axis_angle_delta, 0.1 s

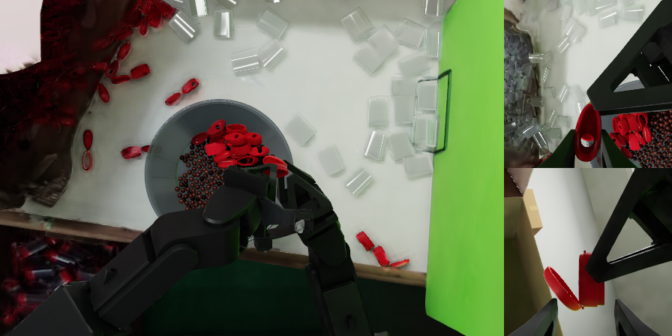R 611 -80 270, 69 41 60, -53 -28 80, 42. L 610 -50 296, 51 -44 -74, -81 4 -58, 18. Camera 563 -22 1298, 6 0 -100, -2 -100 0

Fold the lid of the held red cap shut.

right position: -0.2 0.3 0.5; rotation: 0.20 -0.91 0.36 1.3; gripper: 3.3
left position: 0.0 0.0 0.0; rotation: -0.58 0.63 -0.52 0.1; gripper: 1.2
